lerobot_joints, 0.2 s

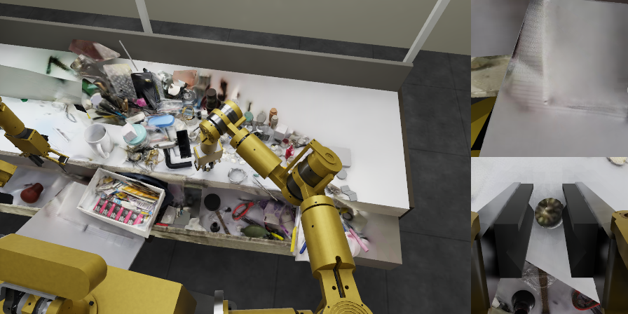R joints -13 91 26 -49 56 87 23, 500 -30 27, 21 15 -97, 59 -81 0, 17. L joints 33 50 -62 -114 -77 136 -70, 354 480 66, 1 0 -100, 0 -100 0, 91. Camera -43 -263 1099, 49 11 -87, 23 -97 0
{"right_j1.pos": -13.1, "right_j2.pos": 90.8, "right_j3.pos": 26.3, "right_j4.pos": -48.9, "right_j5.pos": 55.7, "right_j6.pos": 87.5, "right_j7.pos": 22.7, "right_grip.pos": 19, "left_j1.pos": 32.6, "left_j2.pos": 50.2, "left_j3.pos": -62.3, "left_j4.pos": -114.2, "left_j5.pos": -77.2, "left_j6.pos": 136.0, "left_j7.pos": -70.4, "left_grip.pos": 100}

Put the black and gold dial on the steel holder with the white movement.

{"right_j1.pos": -11.9, "right_j2.pos": 90.4, "right_j3.pos": 26.8, "right_j4.pos": -49.6, "right_j5.pos": 56.4, "right_j6.pos": 88.6, "right_j7.pos": 23.1, "right_grip.pos": 13, "left_j1.pos": 32.6, "left_j2.pos": 50.2, "left_j3.pos": -62.3, "left_j4.pos": -114.2, "left_j5.pos": -77.2, "left_j6.pos": 136.0, "left_j7.pos": -70.4, "left_grip.pos": 100}
